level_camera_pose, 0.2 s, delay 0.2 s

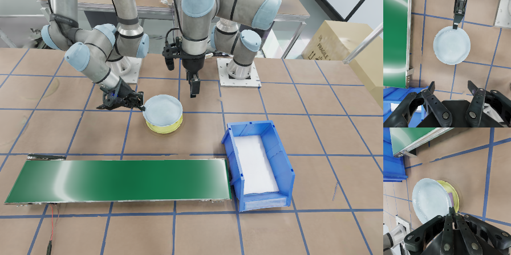R -188 606 444, 47 88 1, -88 47 -2, 3. L 25 471 450, 0 100 0, -17 0 98, 88. Camera 702, 5 86 50, 100 -6 0
R453651361547588501412547498003 L506618363500600500483500598088

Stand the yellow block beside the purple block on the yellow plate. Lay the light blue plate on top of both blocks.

R452651361547588501412547499017 L506618363500600500483500598087
